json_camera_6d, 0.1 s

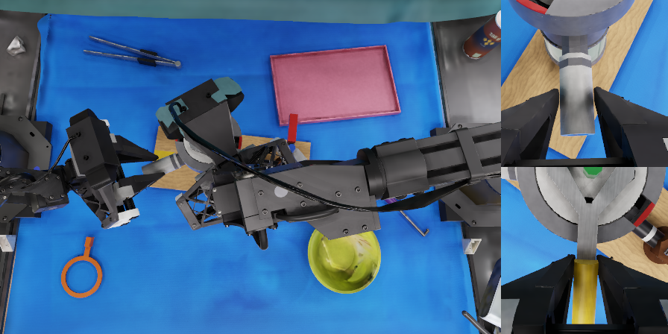R -31 14 494, -18 -8 98, 85 -51 12, 16. L -153 0 536, 66 -13 74, 37 91 -18, 24. Camera 668, 3 -21 -98
{"right": {"position": [-0.031, 0.014, 0.494], "rotation": [-0.488, -0.858, -0.160, 0.853, -0.508, 0.120], "gripper": 0.016}, "left": {"position": [-0.153, 0.000, 0.536], "rotation": [0.651, -0.395, -0.648, 0.374, 0.910, -0.179], "gripper": 0.024}}

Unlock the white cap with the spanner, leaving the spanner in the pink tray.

{"right": {"position": [-0.022, 0.006, 0.493], "rotation": [-0.623, -0.770, -0.138, 0.754, -0.638, 0.156], "gripper": 0.000}, "left": {"position": [-0.153, 0.000, 0.536], "rotation": [0.651, -0.394, -0.649, 0.373, 0.910, -0.180], "gripper": 0.000}}
